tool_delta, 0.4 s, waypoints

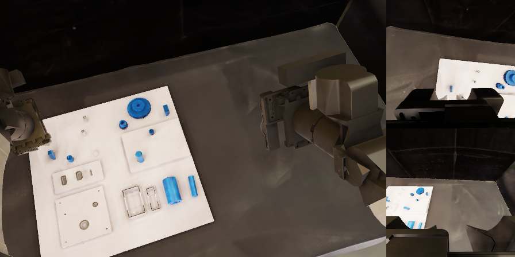R 167 543 271, -25 66 71, 95 0 33, 74. L -345 680 285, -18 90 40, 91 -1 42, 24. Camera 766, 0 90 43, 100 0 0

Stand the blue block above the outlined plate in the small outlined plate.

R500500500500500500500 L489498521502496500499
